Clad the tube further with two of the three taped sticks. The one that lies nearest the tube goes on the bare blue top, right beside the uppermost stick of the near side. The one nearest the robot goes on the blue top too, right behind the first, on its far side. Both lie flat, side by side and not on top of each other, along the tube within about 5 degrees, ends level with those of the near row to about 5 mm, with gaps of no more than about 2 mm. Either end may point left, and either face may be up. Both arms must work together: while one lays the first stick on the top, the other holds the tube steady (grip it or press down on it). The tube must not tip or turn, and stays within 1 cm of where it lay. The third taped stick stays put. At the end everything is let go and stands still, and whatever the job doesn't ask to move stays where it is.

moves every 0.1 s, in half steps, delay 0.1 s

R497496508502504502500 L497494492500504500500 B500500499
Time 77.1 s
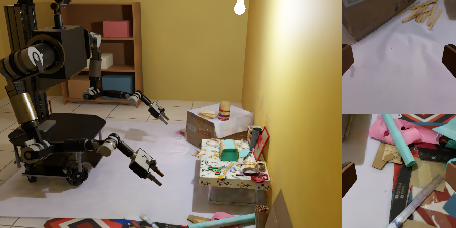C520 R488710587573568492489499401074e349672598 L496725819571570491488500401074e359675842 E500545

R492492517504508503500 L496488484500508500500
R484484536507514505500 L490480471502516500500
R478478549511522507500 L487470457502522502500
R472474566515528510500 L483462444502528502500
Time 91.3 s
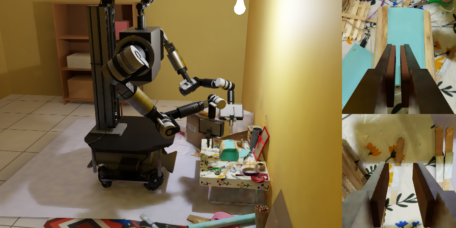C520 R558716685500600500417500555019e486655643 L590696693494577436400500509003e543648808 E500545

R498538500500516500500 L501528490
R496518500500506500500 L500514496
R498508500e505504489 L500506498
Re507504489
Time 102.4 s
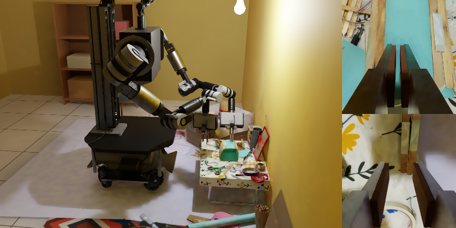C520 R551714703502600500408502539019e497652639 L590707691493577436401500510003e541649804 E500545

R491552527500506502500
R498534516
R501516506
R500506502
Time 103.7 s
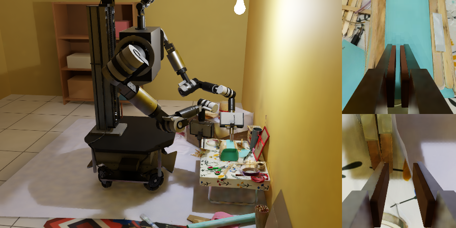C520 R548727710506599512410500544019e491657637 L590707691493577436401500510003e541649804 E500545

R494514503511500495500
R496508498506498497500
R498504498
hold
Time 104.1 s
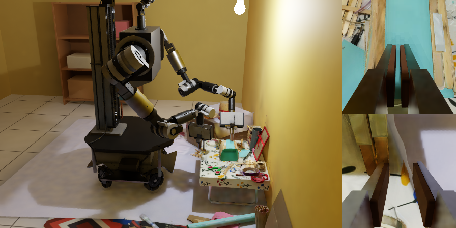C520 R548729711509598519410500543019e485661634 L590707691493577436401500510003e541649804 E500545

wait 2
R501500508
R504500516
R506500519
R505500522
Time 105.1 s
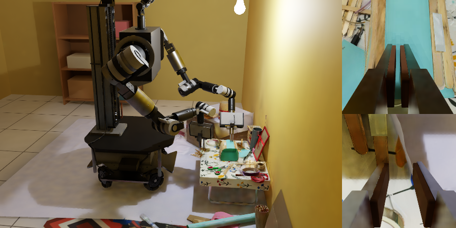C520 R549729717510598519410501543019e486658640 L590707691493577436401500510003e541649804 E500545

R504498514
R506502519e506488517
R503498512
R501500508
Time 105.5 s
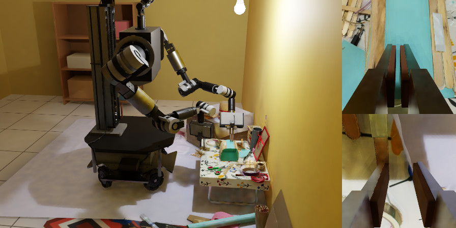C520 R550729719509598519410500543019e486656643 L590707691493577436401500510003e541649804 E500545

R501502510
R503502510
R503500508
R504504516e515490506
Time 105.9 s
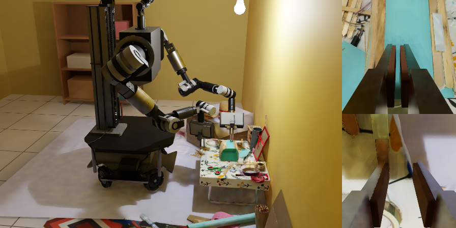C520 R550729721509598519410500543020e487655643 L590707691493577436401500511003e542649803 E500545

R507496521e517490504
R505500507
R506506517e523488503
R503500508
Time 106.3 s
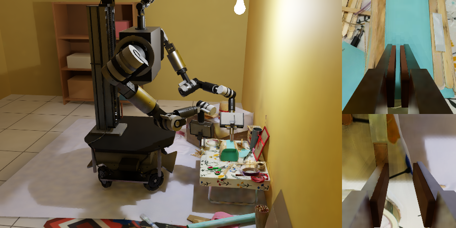C520 R550729721509598519410500543020e489654643 L590707690493577436401500511003e542649803 E500545

R506508517e524486501
R505502505e518492498
R507504511e522488499
R508498517e521488503
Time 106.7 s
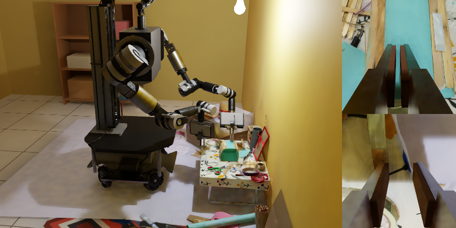C520 R550729723509598519410500544020e491654642 L591707690493577436401500511003e542649803 E500545

R508498517e521486503
R509502505
R514510512e530482500
R514510514e532482498
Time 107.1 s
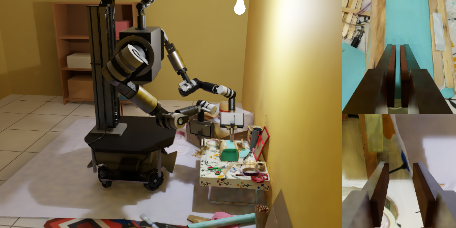C520 R550729723508598519410499544019e492654642 L591707690493577436401500511003e542649803 E500545

R516512516e532480500
R500500500500500500500 B500500500
R500500500
R500508500
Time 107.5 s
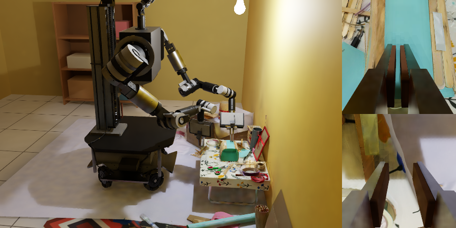C520 R549729723507598519410498544020e493654641 L591707690493577436401500511003e542649803 E500545

R497502492
Re509498493
Re510496497
hold
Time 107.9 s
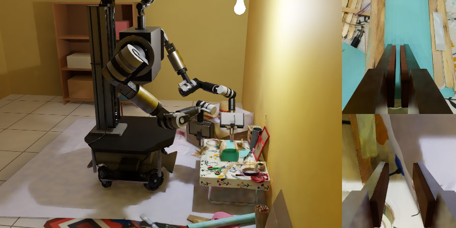C520 R549729722508598519410498544020e493654640 L591707690493577436401500511003e542649803 E500545

hold
hold
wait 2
R499488496
R499478492
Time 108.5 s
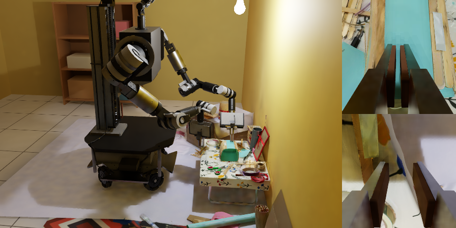C520 R549729722508598519410499544020e493654640 L591707690493577436401500511003e542649803 E500545

R496478472493502505500
R492478455485504508500e491500511
R493484448483506506500e484502514
R487494449485506508500
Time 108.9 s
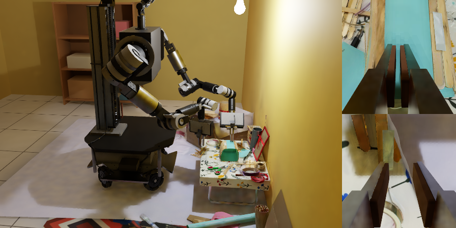C520 R548724714504599511411499546020e493654639 L591707690493577436401500511003e542649803 E500545

R492504453485506506500
R495512458487504506500
R497512474492502503500e487502510
R501510490e480504515
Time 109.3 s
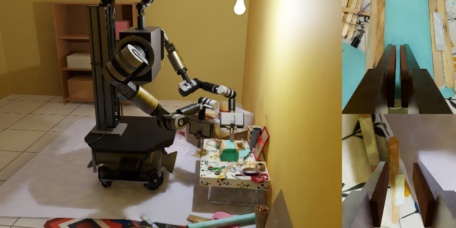C520 R546725705500600500413500549020e493654639 L591707690493577436401500511003e542649803 E500545

R496506501
hold
hold
hold
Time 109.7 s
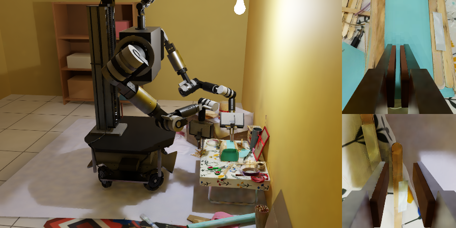C520 R546726704500600500413500549020e491655641 L591707690493577436401500511003e542649803 E500545

R498502496
R495504493
R495510491
R495514491500498500500
R497514492
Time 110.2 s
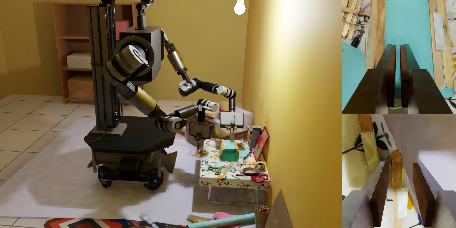C520 R545728703500600500413500549020e489656640 L591707690493577436401500511003e542649803 E500545

R498514496e485502510
R498512498e484500514
R496508501500498502500
R498504500
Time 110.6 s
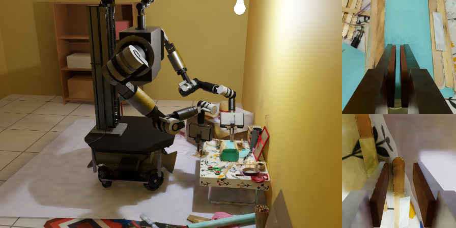C520 R545730702500600500412500548020e487657640 L591707690493577436401500511003e542649803 E500545

R500500500
R500500500
R500484498
R500482500
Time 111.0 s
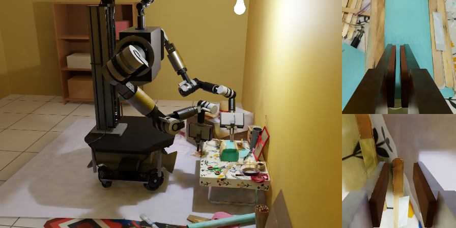C520 R545729702500600500412500548020e487657640 L591707690493577436401500511003e542649803 E500545

R502488500
hold
hold
hold
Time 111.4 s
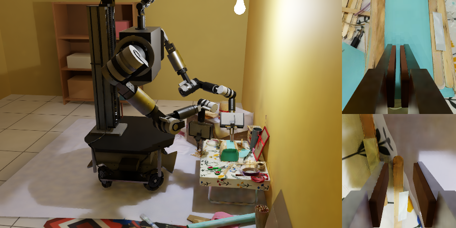C520 R545727702499600500412500548020e488657640 L591707690493577436401500511003e542649803 E500545

R500502502500500498500
R499506504
R498508502
R500506502
hold
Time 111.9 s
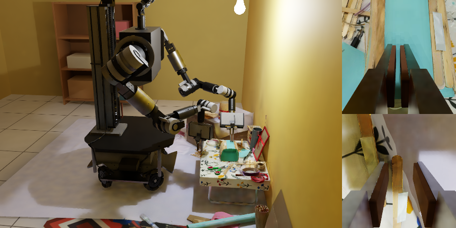C520 R545728702500600500412500547020e487657641 L591707690493577436401500511003e542649803 E500545

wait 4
R500502500
R498504500
hold
hold
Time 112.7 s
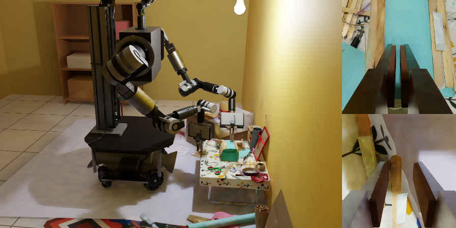C520 R544728702500600500412500548020e487657641 L591707690493577436401500511003e542649803 E500545

R500504500
R500504500
R500504500
hold
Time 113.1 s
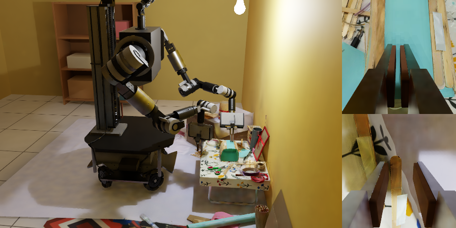C520 R544729702500600500412500548020e487657641 L591707690493577436401500511003e542649803 E500545

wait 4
R500502500
R500504500
hold
R500504500
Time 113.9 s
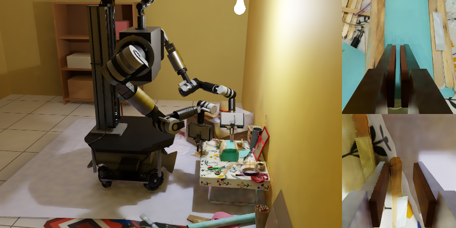C520 R544729702500600500412500548020e487657641 L591707690493577436401500511003e542649803 E500545

R500504500
hold
R500502500
R500504500
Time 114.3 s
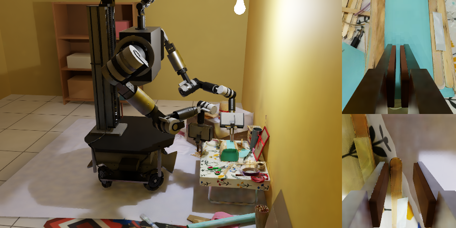C520 R544730702500600500412500548020e487657641 L591707690493577436401500511003e542649803 E500545

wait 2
R500500500
hold
R500498500
R500498500502500500487
R500500500502500500487
hold
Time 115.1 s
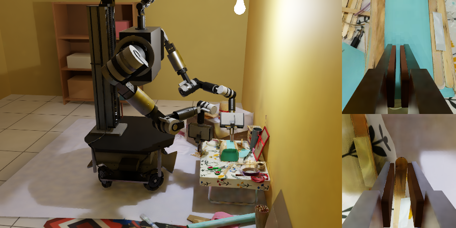C520 R544730702501600500412500548009e487657641 L591707690493577436401500511003e542649803 E500545

hold
hold
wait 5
R500490500
R502478500
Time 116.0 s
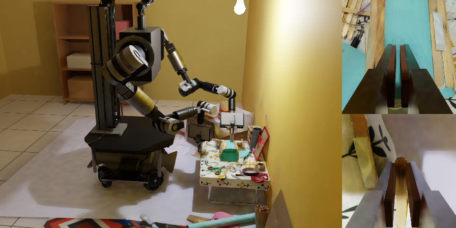C520 R544729702500600500412500548008e487657640 L591707690493577436401500511003e542649803 E500545

R507458495500498498500
R513440490500494498500
R529432478499488496500
R544430468499484494500e530490486
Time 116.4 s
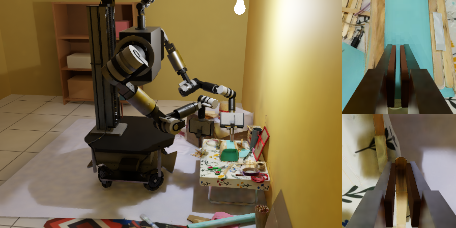C520 R546719700501600500410501544008e489656639 L591707690493577436401500511003e542649803 E500545

R557442458499482494500e540488479
R564452451498482496500
R570464447498482496500
R573472444499482494500
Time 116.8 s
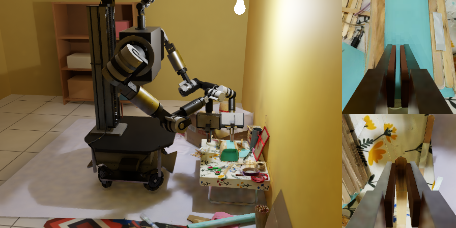C520 R559707691504600499405504531008e498654634 L591707690493577436401500511003e542649803 E500545

R572482444499484494500
R570490447498484496500e550480451
R562496452498486496500e546480454
R557500454499490496500
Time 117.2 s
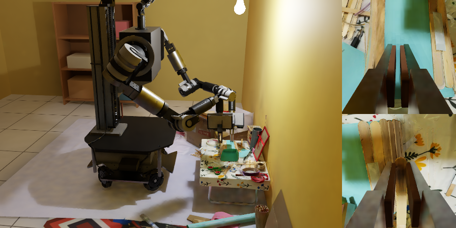C520 R574704680508600499402508518008e508650625 L591707690493577436401500511003e542649803 E500545

R540504467
R529504476
R518502486
R509502493
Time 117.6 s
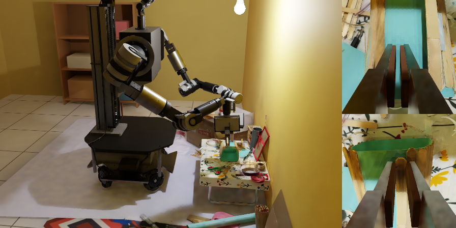C520 R582705673509600500402509515008e512648620 L591707690493577436401500511003e542649803 E500545

R504502498
hold
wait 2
R500504502
R498508502
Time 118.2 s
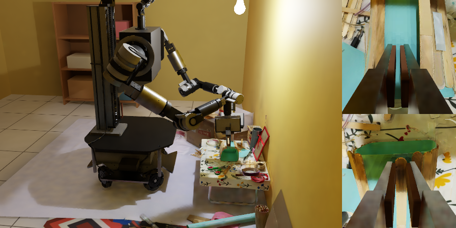C520 R582705673509600500402509515008e513648620 L591707690493577436401500511003e542649803 E500545

R496512502
R496516502
R498512500
R498508500
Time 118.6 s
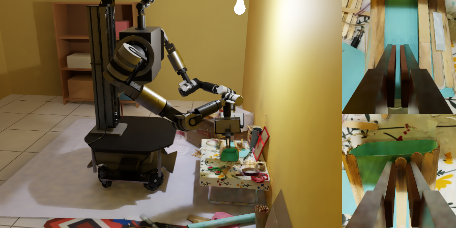C520 R582708673509600500402509515008e512648620 L591707690493577436401500511003e542649803 E500545

R500504500e507498491
Re507496491
hold
hold
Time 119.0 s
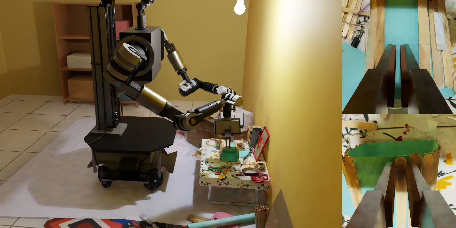C520 R582709673509600500401509515008e513648619 L591707690493577436401500511003e542649803 E500545

hold
hold
R500502500500500500504
hold
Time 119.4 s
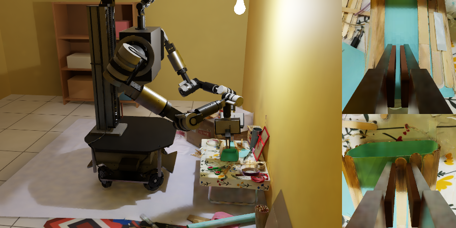C520 R582709673509600500402509515010e513648619 L591707690493577436401500511003e542649803 E500545

hold
hold
hold
hold
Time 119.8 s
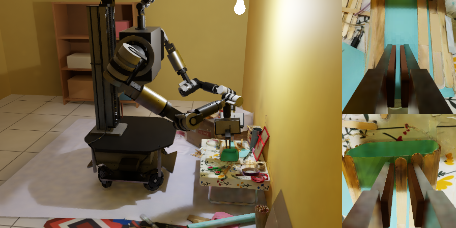C520 R582709673509600500402509515011e513648619 L591707690493577436401500511003e542649803 E500545

hold
hold
hold
hold
